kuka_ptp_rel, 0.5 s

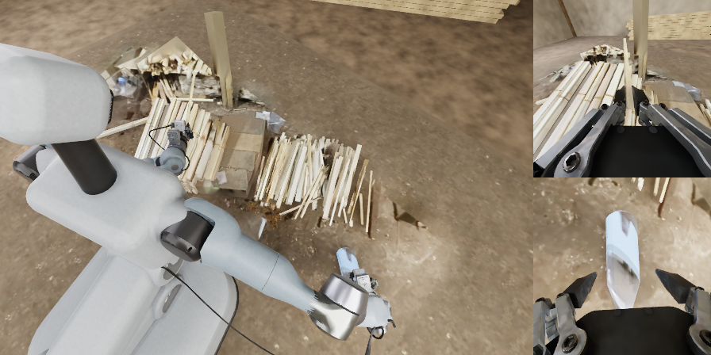R joints -67 11 -34 52 59 26 -23, 222 -699 107, 47 7 -88, 50 -84 21, 101. L joints 65 -66 3 -112 -35 16 -69, 508 253 355, 83 44 -34, 45 -89 -6, 12. Camera -112 -439 1290, 46 21 -86, 41 -91 0

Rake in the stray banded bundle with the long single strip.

R: GRIP(101.1)
L: PTP_REL {A1 3.12, A2 7.30, A3 -12.48, A4 -4.18, A5 -8.64, A6 1.35, A7 10.99}
L: GRIP(0.0)
